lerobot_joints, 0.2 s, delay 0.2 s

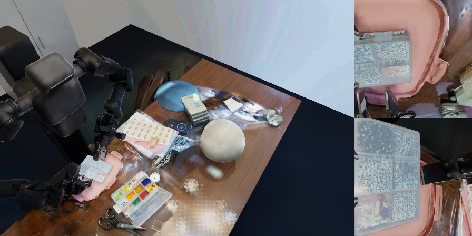R joints 18 -48 16 -123 6 14 74, 222 -151 43, -21 66 -72, 97 23 -7, 45. L joints 17 43 -44 -132 99 16 36, 189 -28 55, 29 -72 -63, 11 -63 77, 55. Camera 891 -300 1148, -36 53 -77, 82 57 1
{"right_j1.pos": 18.2, "right_j2.pos": -48.3, "right_j3.pos": 15.8, "right_j4.pos": -123.5, "right_j5.pos": 5.6, "right_j6.pos": 13.8, "right_j7.pos": 73.8, "right_grip.pos": 42, "left_j1.pos": 16.5, "left_j2.pos": 43.3, "left_j3.pos": -43.9, "left_j4.pos": -132.5, "left_j5.pos": 98.7, "left_j6.pos": 16.4, "left_j7.pos": 36.3, "left_grip.pos": 51}

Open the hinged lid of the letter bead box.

{"right_j1.pos": 17.8, "right_j2.pos": -47.5, "right_j3.pos": 17.2, "right_j4.pos": -122.9, "right_j5.pos": 6.7, "right_j6.pos": 13.8, "right_j7.pos": 73.3, "right_grip.pos": 41, "left_j1.pos": 15.5, "left_j2.pos": 41.2, "left_j3.pos": -44.7, "left_j4.pos": -131.9, "left_j5.pos": 98.3, "left_j6.pos": 16.7, "left_j7.pos": 37.7, "left_grip.pos": 52}
